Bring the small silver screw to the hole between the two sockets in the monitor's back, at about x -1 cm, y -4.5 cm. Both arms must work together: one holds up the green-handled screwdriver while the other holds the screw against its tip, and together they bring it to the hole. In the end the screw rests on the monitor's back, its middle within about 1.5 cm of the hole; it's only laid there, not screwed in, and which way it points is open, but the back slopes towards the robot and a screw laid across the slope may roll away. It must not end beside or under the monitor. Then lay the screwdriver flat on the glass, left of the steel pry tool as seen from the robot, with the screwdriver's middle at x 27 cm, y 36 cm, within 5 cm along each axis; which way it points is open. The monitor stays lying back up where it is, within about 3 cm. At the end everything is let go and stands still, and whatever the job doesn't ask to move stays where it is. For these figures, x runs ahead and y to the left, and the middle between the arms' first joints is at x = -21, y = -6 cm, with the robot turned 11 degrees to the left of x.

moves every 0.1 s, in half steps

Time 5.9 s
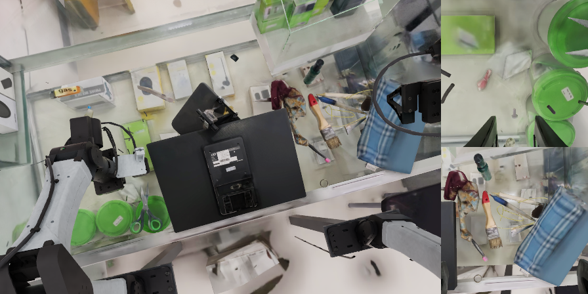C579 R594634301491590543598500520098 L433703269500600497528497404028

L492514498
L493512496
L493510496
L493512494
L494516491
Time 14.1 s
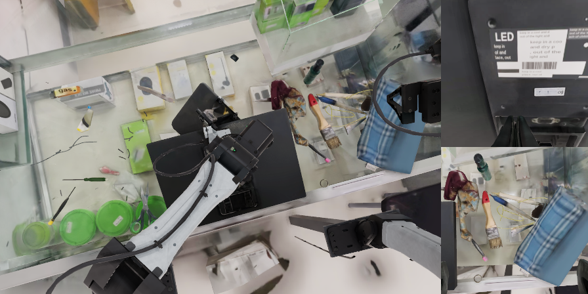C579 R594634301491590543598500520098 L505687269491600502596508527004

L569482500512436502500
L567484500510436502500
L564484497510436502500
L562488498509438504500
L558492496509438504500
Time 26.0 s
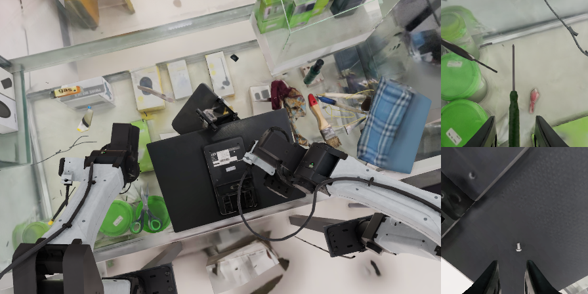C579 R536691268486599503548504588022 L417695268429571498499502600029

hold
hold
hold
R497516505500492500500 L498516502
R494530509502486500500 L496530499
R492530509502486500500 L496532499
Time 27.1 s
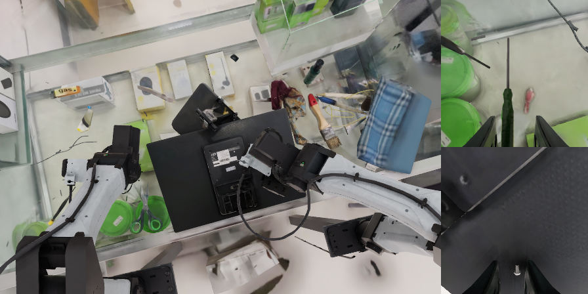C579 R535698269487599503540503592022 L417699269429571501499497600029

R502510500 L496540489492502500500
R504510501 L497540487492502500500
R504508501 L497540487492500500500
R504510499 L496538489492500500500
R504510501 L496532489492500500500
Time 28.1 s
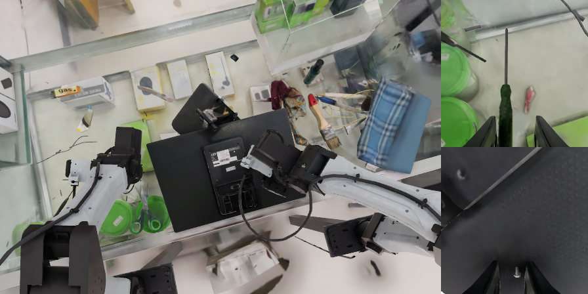C579 R536699269486599503540503592022 L416704269429571500499498600029

R504510501 L497520487492502498500
R504510499 L498514491
R504510501 L500506498
R504510501
R504510501
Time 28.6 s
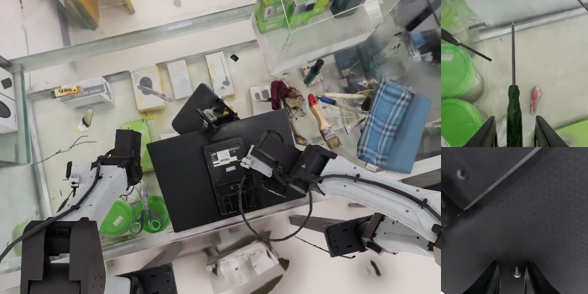C579 R536699269485599503540503592022 L416705267429571499499501600029

R504510499
R504510499
R504506501
R502500502
R502498502
R502498502500500500484 L502500500500500500470
R502500502500500500484 L502500500500500500470
R502500502500498500494 L500500500500500500488
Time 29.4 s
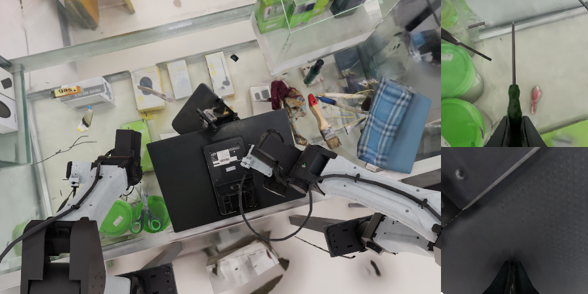C579 R536699269486599503540503592004 L416706267430571499499501600010

L500500500500498500490
L500500500500500500490
L502500500500500500490
hold
hold
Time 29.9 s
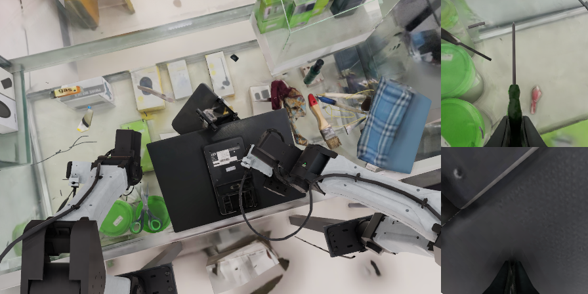C579 R536699269485599503539503592004 L416706267430571499499501600010

hold
hold
R502482498 L500476500
R504464499 L500450500
R501454496500506500500 L509430496502502500490
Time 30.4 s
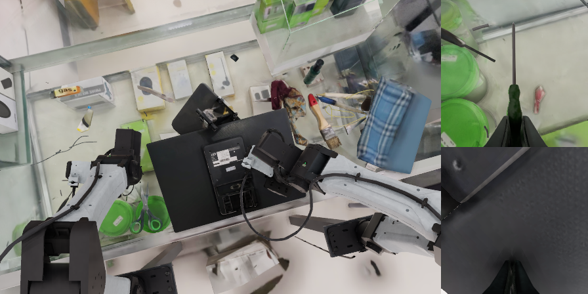C579 R537699269487599502539503592004 L416704267430571497499504600010

R492442498502510502500 L517412495504506499490
R482446498504520503500 L539418479505518495490
R480456496505532503500 L560434467502530492490
R483468494504532501500 L556456465499530494490
R481474494506536501500 L558468457493532493490
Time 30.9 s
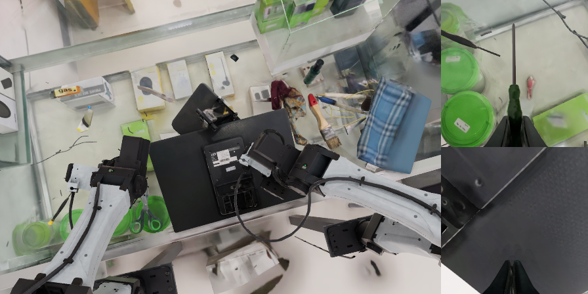C579 R534693268487599503549504587004 L425691264432573509513499599010

R475472501508542502500 L560472455493532493490
R473474503508538502500 L557474459495532493490
R471478502508542502500 L562470458498532491490
R473482503506544499500 L563470454496534491490
R477484501507542497500 L556474456495530493490
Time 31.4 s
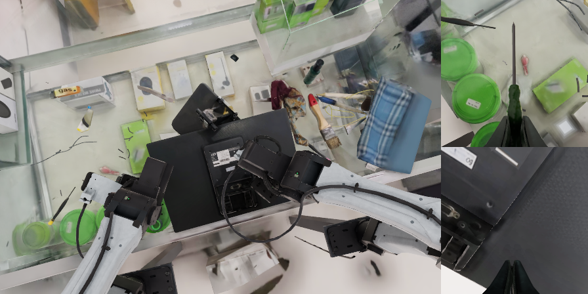C579 R529691266487599507566503575004 L438686257440577523535500594010

R475482503508542500500 L557474452495532493490
R473480503508546500500 L559476451495532493490
R477482503508542500500 L554478454495528493490
R475482503508544500500 L556482454499528494490
R475482503509546498500 L562484456501528496490
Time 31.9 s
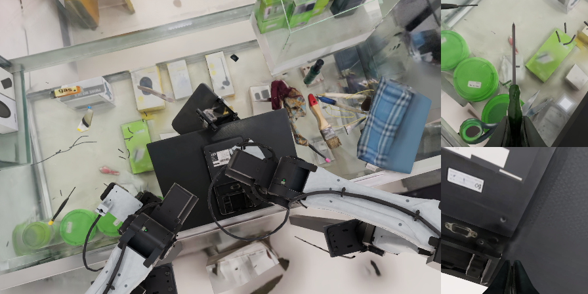C579 R524690265490599510581502559004 L451681250450579534556500583010

R477482503509540498500 L557488463503526496490
R477482501511542498500 L558492465506524499490
R479480502511544498500 L563496470510524500490
R481482502511540498500 L559496473510522502490
R483482505511536498500 L560500478513522505490
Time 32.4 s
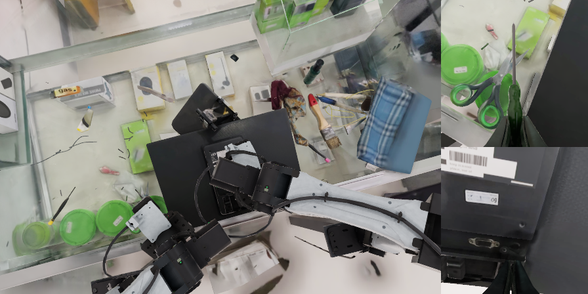C579 R519689264493599514592501540004 L466682243458579545574501567010

R489484506509532498500 L563498482515524505490
R491484506509528498500 L560494488518522504490
R495486505509520498500 L566492489518524502490
R499488506509512498500 L573492491520526500490
R501488506509508498500 L569492490518526500490
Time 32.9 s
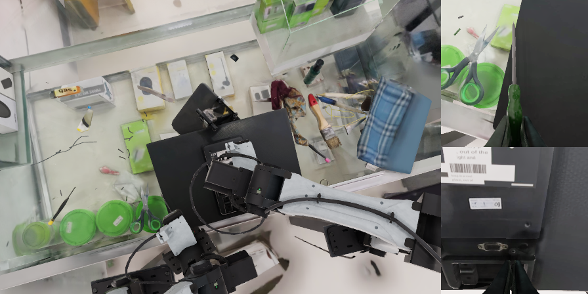C579 R517688263495599515596501529004 L479684238464575556586503551010

R498488508509506498500 L575492491518526500490
R498488508508504500500 L580492490519528498490
R499488506508502500500 L575492491519526498490
R501494504 L579494492519530498490
R499494504 L583494493518532500490
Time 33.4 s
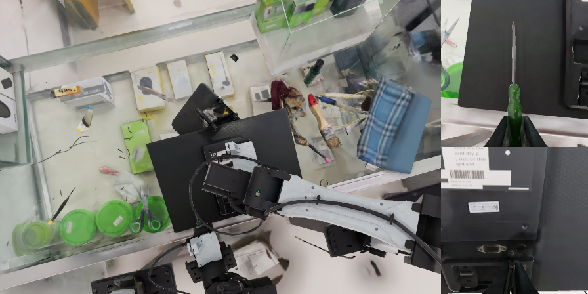C579 R517687264496598518596499527004 L493686233474570566594503534010

R498494502 L577492495517530497490
R498496502 L577494503515524499490
L571494512513518498490
L572496517511516498490
L562496515511514498490
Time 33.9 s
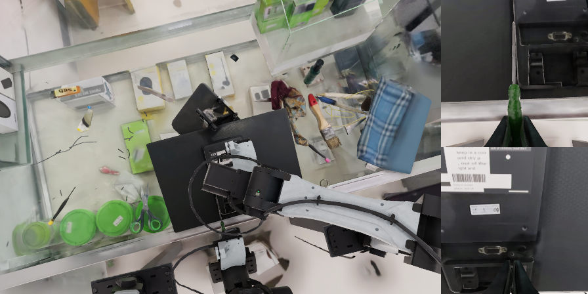C579 R517687265496598519596499527004 L506688233481567572597503523010

L550492516509510498490
L541492519509508498490
L535490519507506497490
L529490518507504497490
L527490520507502497490
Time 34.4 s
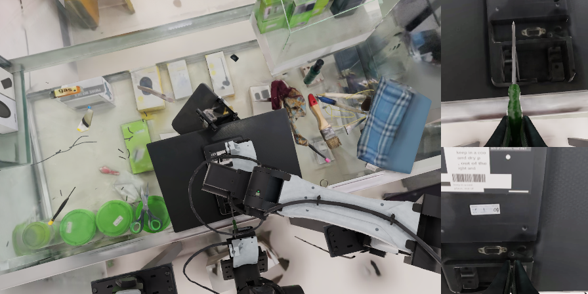C579 R517687265496598519596499527004 L512690234484567573598503519010

L525490519507502497490
L522490521509502498490
L520490520509502498490
L515488517509502498490
L511486515507502497490
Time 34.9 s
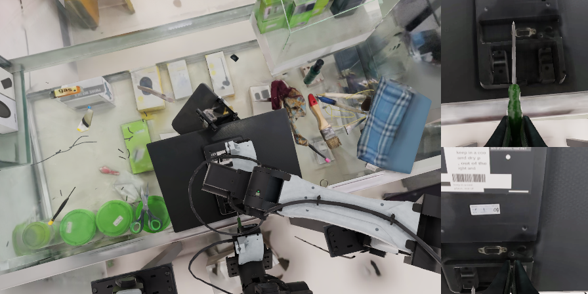C579 R517687265496598519596499527004 L515690235484566573598503519010

L509486514507502497490
L507486514507502497490
L508486512507500497490
L508484512507500497490
L506486511507500497490
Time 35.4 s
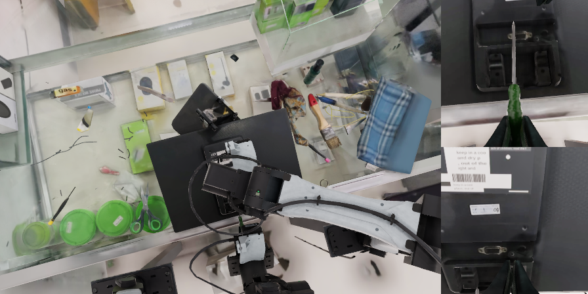C579 R517687265496598519596499527004 L516690236485566574598502519010

L502490509
L499494504
hold
hold
hold
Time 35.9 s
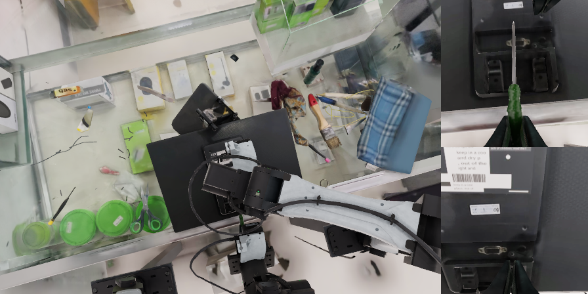C579 R517687265496598519596499527004 L516689237485564575598501519010

hold
L512498500
L522498502
L531496506
L529502506
L517506506499500506490
L509508506498500508490
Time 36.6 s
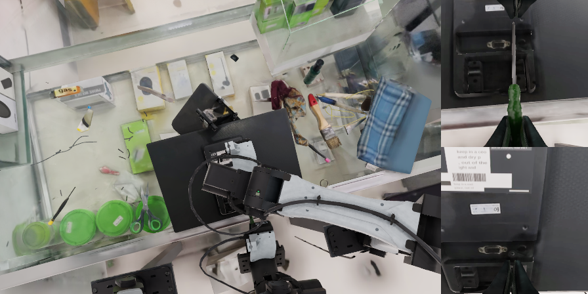C579 R517687264496598519596499527004 L522687238487564575598498518010

L505506507498500508490
L500506508499500506490
L498506508499500506490
L496508507
L496508507
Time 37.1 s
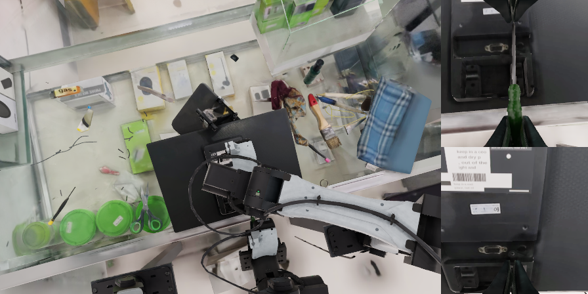C579 R517687264496598519596499527004 L522687239486564575598499519010

L496508507
L498508508
L496506507
L496506507
L496508507
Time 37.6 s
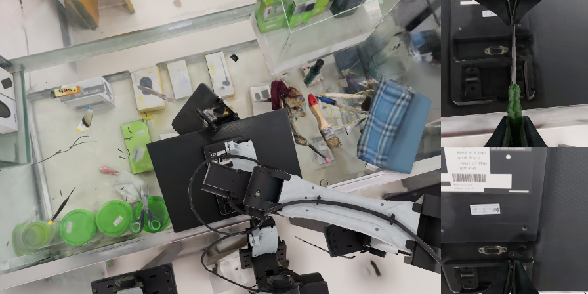C579 R517687265496598519596499527004 L522687240486564575598500518010

L497508505
L497506505
L495506505
L495506505
L495506503
R501500496 L495506503
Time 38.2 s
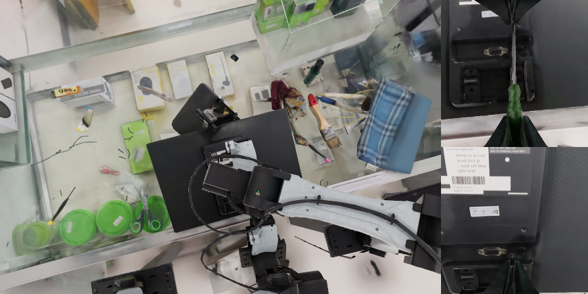C579 R517687265496598520596499527004 L522688241486565575598500518010

L498504502
hold
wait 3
R500510498 L498510502
R500520500 L498518502
R500528500 L498526502
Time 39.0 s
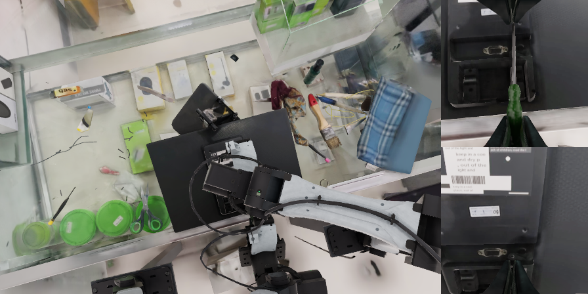C579 R517688265495598520596499527004 L522689241486565575598500518010

R500530500 L498530502
R500532500 L497532504
R498534500 L498530502
R498528502 L498522502
R495528503 L502518498
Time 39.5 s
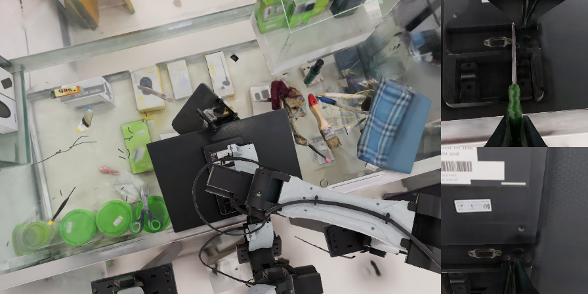C579 R518692263496598518596499527004 L521694242484564575598501519010

R491528506 L505516497
R492530509 L505518497
R492530509 L505518497
R492528509 L505516497
R492528509 L505512495
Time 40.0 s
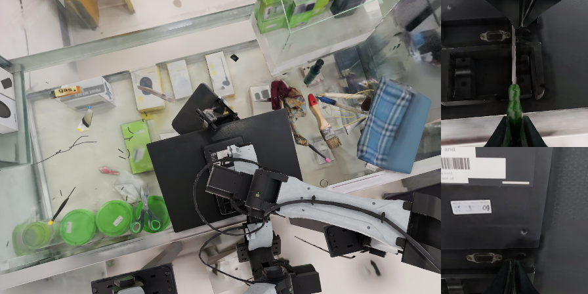C579 R518694263495598517596500527004 L521697242485564575598501519010

R494530509 L503510495
R494526509 L503508495
R492522509 L503506495
R492518509 L503504495
R494518509 L503504495
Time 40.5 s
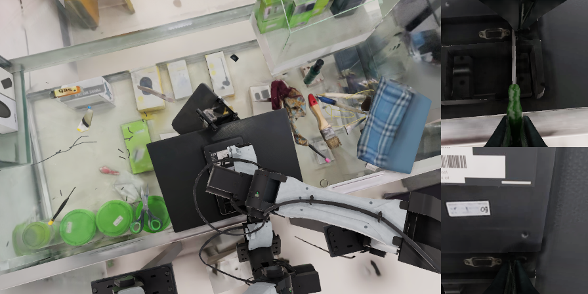C579 R518695263495598518596500527004 L521698242485564575598501519010

R494516509 L501504496
R494518509 L501504496
R496514507 L503502496
R496510507 L503498496
R496510507 L503498496
R496510507
R496510507
R496510507
R496510507
R496508507
R496508507
R496508507
R496508507
R496502507
R496496507
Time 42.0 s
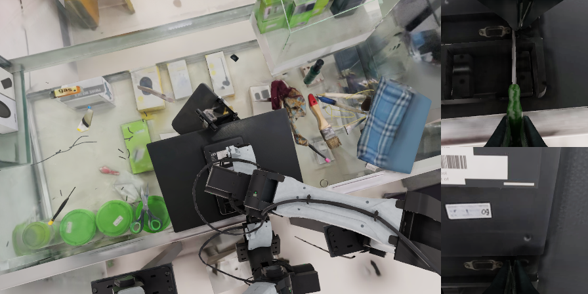C579 R518696263496598517596499527004 L521698242485564575598501519010

R494490507 L503498495
R494484507 L504496491
R494486507 L505496487
R496486507 L507496485
R501490506 L506498489
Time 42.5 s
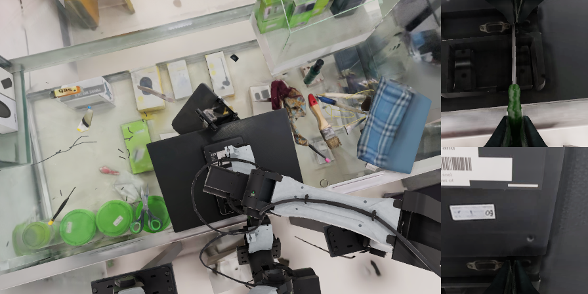C579 R517696263496598517596499528004 L521698240485565575598502518010

R499494506 L505498497
R499496506
R499498506
R499500506
R501502506
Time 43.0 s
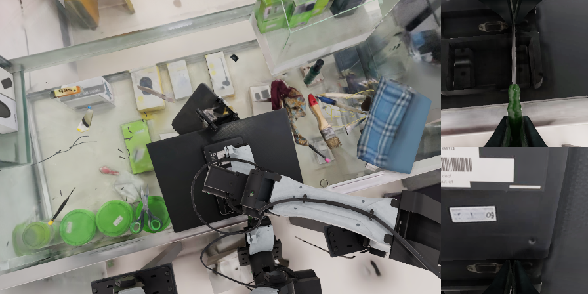C579 R517697264496598517596499528004 L522697240485565575598501518010

R501504506
R501506506
R501506506
R501506506
R501506506
R501506506
R501506504
R501506504
R501506506
R501506506
R501506506
R501506504
R501506504
R501506504
R501506506
R502502502
R500500500
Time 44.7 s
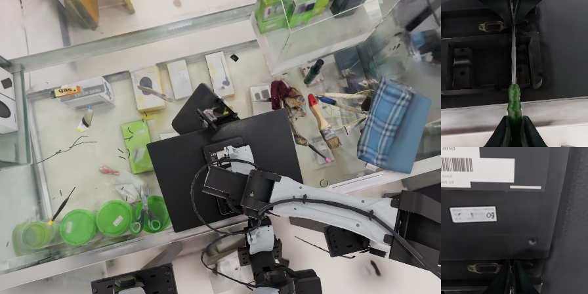C579 R517697264496598518596499528004 L522698240485564575598501519010

R500500500502502500515
R500500500502502500514
R498500500502502502509
R492500498
R492500498
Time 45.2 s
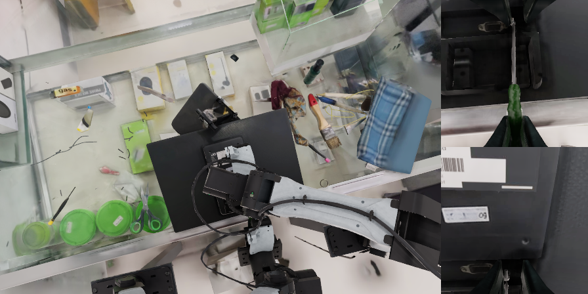C579 R518697264498598519596496528016 L522698240485564575598501519010

R492500498
R492500498
R492500498
R492500498
R492500498
R492500498
R492500498
R492500498
R492500498
R492500498
R492500498
R492500498
R492500498
R492500498
R493490496 L503496484
R493482494 L506492471
R493468493 L489482463
R494452491 L466476465
R495436487 L434468474498494500490
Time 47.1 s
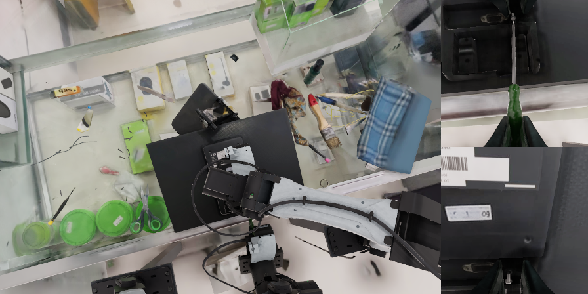C579 R517696264498598519596497528017 L521696235485564576598502517010

R495420487 L412458480496492497490
R501410486 L406452481497492495490
R507408487 L406456483495492497490
R509412486 L405464485494492499490
R511416486 L400468488492492500490
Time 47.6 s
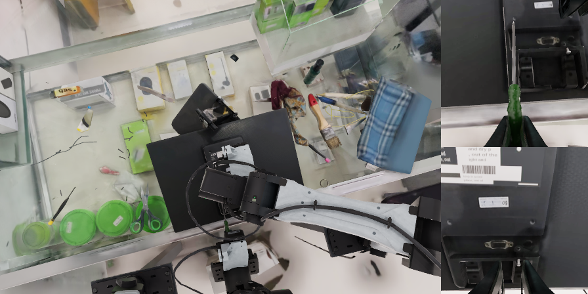C579 R516686262496598520596498528017 L505687233484564576598500521010

R513432486 L425480489492494500490
R512446490 L429488508492494500490
R512458492 L429496528492494500490
R509462494 L416500542492492500490
R506462493 L443500531492496498490
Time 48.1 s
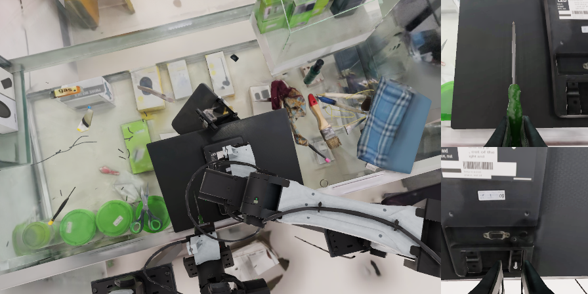C579 R517683262498598519596496528017 L490683238480565573596500526010

R503462495499502506500 L456502536492500498490
R503466495499502506500 L458508545494502499490
R501478496 L443510560494500499490
R503494496 L463508543495504497490
R501502496 L472506545495508495490
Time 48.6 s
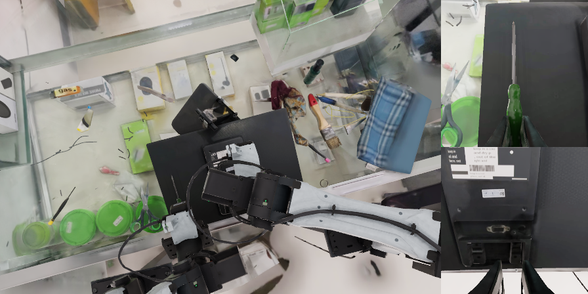C579 R517678261495598520596499527017 L479683248476565572595502531010

R498504498 L473508552493508494490
R498504500 L459510563493506494490
R498504500 L476506546495508495490
R498502500 L484506548497512493490
R498502502 L481506555497512493490
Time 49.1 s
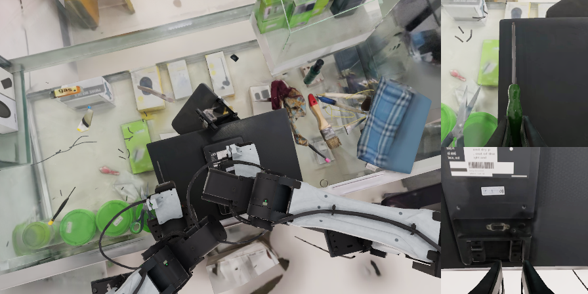C579 R518678261496598519596499527017 L469684257472568568594505533010

L464506568498508491490
L483500554500510490490
L488498557502514488490
L485498562504514489490
L469498573504510489490
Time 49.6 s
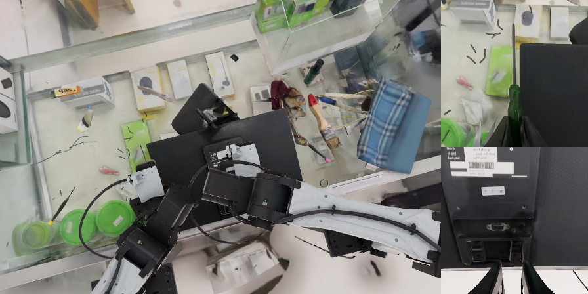C579 R517678261496598519596499527017 L458685267470570565593506537010

L484500558504512491490
L489498563506514491490
L485490572508512489490
L470486586511508488490
L486476577513510488490
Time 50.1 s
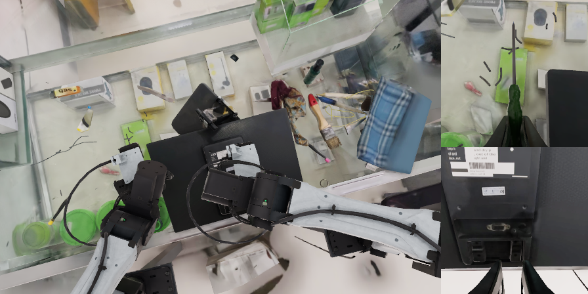C579 R517678261496598519596499527017 L448689276469574560592508538010

L489472582517512489490
L484472587517510489490
L468476596515506489490
L480474580516508491490
L483476582518510491490
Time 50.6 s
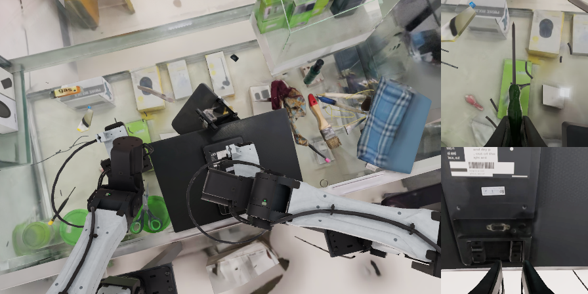C579 R517678261496598519596499527017 L441690287469575559592507539010

L480482586518512491490
L467486599516508491490
L479482583518508493490
L482480586520510494490
L480484588520510494490
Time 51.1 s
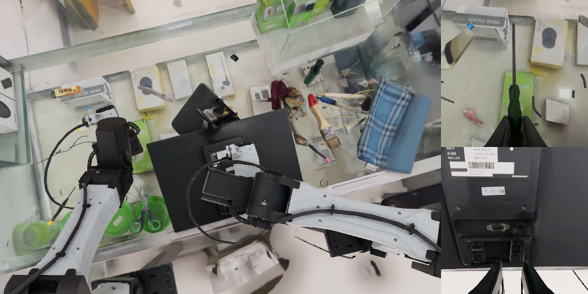C579 R517678261496598519596499527017 L434693298470576558592506539010

L467490601518508493490
L475486583520508494490
L477484583519510496490
L476486587519510496490
L465490603519508496490
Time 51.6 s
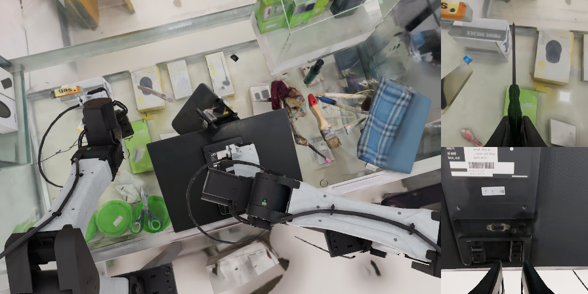C579 R517678261496598519596499527017 L426697311471576558592505539010

L475488583519508496490
L477492575517508495490
L482492570517508495490
L481494574517508495490
L486502556517508495490
